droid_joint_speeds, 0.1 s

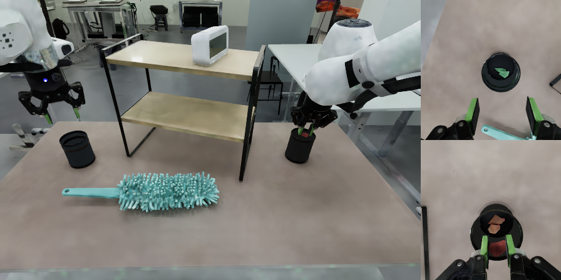R joints 31 -6 -23 -135 -10 141 28, 537 -343 256, 21 -4 -98, -19 -98 0, 26. L joints -18 -17 12 -134 13 127 -40, 502 386 324, 19 10 -98, 49 -87 0, 65. Camera -74 -9 674, 80 -3 -60, -3 -100 2

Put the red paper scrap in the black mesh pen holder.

[0.00, 0.11, -0.02, -0.04, 0.06, 0.13, -0.05, 1.00, 0.00, 0.00, 0.00, 0.00, 0.00, 0.00, 0.00, 0.25]
